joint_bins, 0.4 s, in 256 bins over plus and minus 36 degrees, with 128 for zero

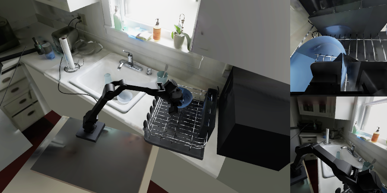R joints -63 125 104 -20 5 21, 266 -542 129, 27 -70 -65, -96 -16 -23, 1. Camera -546 -543 1000, 67 20 -71, 29 -96 0

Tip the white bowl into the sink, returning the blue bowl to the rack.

129 129 124 132 128 128 0
